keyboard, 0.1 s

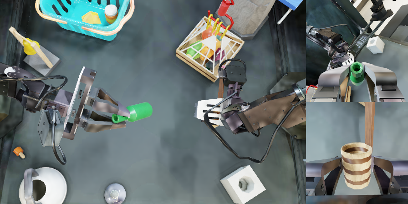R 166 764 205, -13 94 32, 98 16 -6, 40. L -60 571 141, 92 29 -26, -39 68 -62, 15. Camera 848, 0 96 29, 100 0 0

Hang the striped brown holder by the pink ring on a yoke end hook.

R> a8 r3 s3 i3 q3 j1 x40 L> a1 r2 s1 k3 q3 j2 x15
